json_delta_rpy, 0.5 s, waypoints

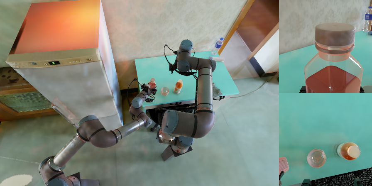R 466 -578 363, 6 -3 -100, -41 -91 0, 62. L 531 -412 164, 58 -70 -42, -77 -63 -1, 68. Camera -138 -43 1331, 47 -17 -86, -35 -94 0

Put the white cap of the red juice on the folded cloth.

{"right": {"position": {"x": -0.1, "y": 0.1, "z": 0.0}}, "left": {"position": {"x": -1.4, "y": 5.5, "z": -81.6}, "rotation": {"roll": -0.6, "pitch": 0.0, "yaw": 3.1}, "grip": 0.33}}
